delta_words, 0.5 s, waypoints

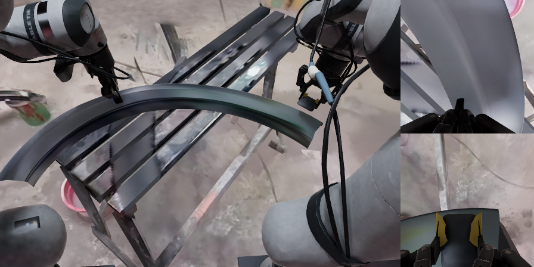R 361 599 623, -10 100 -2, 78 6 -62, 52. L -216 586 593, 20 98 -3, -18 7 98, 0. Camera 1602, 3 78 63, 100 -4 0

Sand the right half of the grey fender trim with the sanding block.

R left 4 up 11 near 1 tipright 1 close 41 L right 1 down 16 near 5 tipnear 1
